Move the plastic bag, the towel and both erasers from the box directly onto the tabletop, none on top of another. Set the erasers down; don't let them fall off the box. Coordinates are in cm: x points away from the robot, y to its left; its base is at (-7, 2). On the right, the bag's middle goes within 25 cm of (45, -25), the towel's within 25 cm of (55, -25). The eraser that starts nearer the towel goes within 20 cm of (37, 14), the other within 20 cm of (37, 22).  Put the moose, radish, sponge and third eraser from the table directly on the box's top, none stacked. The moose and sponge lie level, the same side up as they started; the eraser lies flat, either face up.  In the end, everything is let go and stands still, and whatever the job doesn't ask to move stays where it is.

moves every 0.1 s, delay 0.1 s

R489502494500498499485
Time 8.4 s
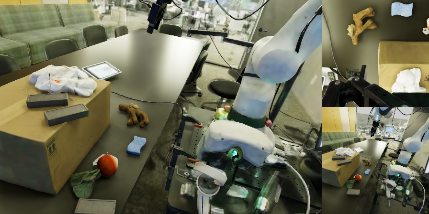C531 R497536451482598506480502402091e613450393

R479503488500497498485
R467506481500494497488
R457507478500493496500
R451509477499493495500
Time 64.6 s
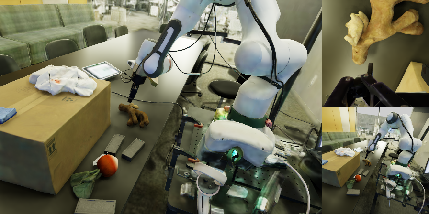C531 R476634485473596500500500400073e555486455

R494510530500509503500
R495509527500508503500
R496507525501508502500
R497506524501507502500
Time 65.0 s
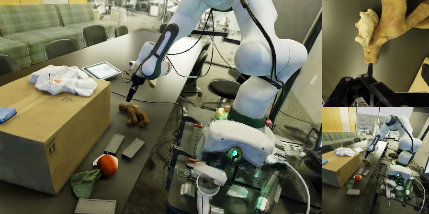C531 R474638491469595502491500400073e554490458

R498505521501506501500
R497504519501505501500
R498503517501504501500
R498503516501504501500
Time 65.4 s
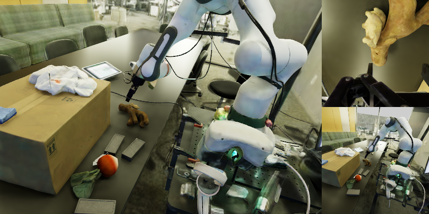C531 R474640495467594504486499401073e554493459

R498504516501504500500
R498504517501503500500
R499503516
R499501513
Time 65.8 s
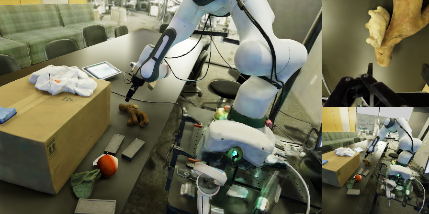C531 R473641498466594505483499401073e553496460

R500500511
R500498509
R501498509
R501497509
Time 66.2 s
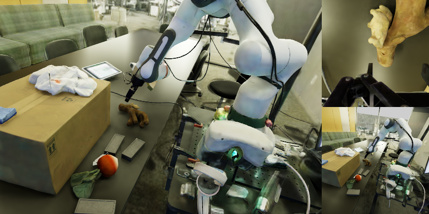C531 R473642498466594505482499402073e553497461

R501498507
R501499505
R501499502
hold
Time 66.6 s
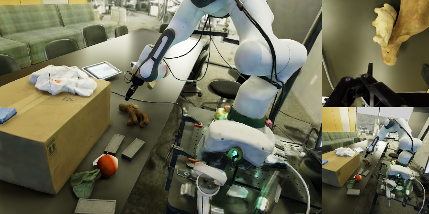C531 R472641501466594507481500402073e553497461

R502500499
R503500499
R503500499
R502499499
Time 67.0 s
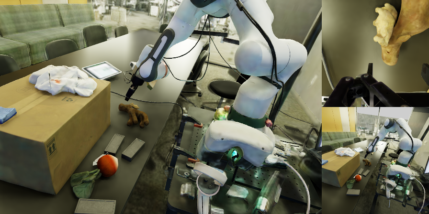C531 R472642501466594507482500402073e553497460

hold
hold
hold
hold
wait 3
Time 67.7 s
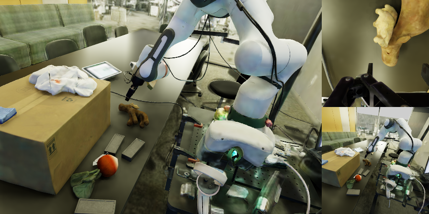C531 R473642501467594506482500402073e553496460

hold
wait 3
R492509501500501500493
R484519503500501500493
R482532504500502500495
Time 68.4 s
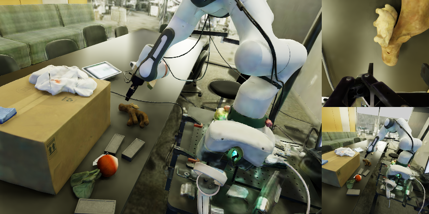C531 R472642500467594506482500402069e552497460

R482543506
R486540506
R487540508
R487535510501502502500
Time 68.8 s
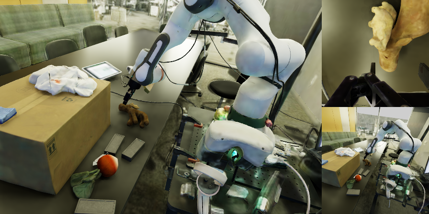C531 R470649499468595506482500402066e548503460

R486530510501502502500
R486527509501502502500
R487525508501502502500
R488523508501502502500
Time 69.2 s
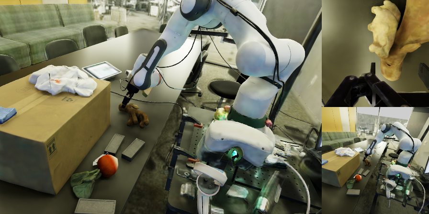C531 R468655500468595505481499402066e546509461

R490521507
R491520507
R492520507
R492519507
